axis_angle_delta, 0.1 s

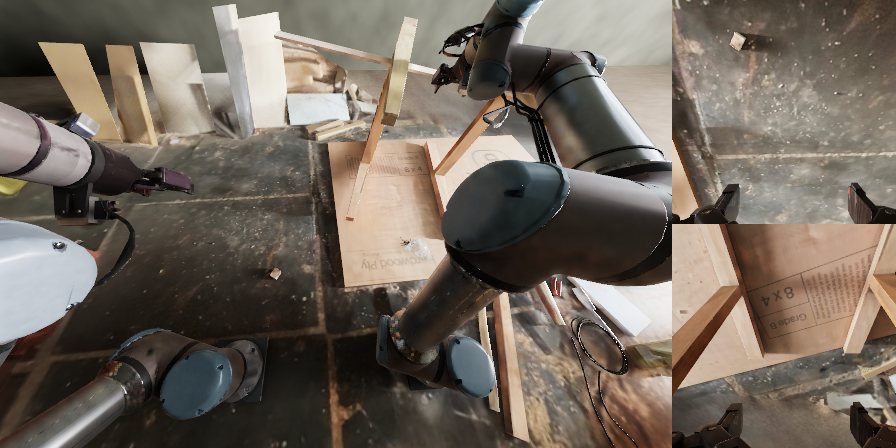R 785 -422 456, 58 -19 -79, 30 95 -1, 87. L 372 365 435, 46 -1 -89, -1 100 -1, 88. Camera 71 16 771, 51 -5 -86, -5 -100 3

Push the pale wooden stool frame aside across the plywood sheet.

right position: 4.7 0.0 -0.1; rotation: -0.05 -0.96 -0.28 0.1
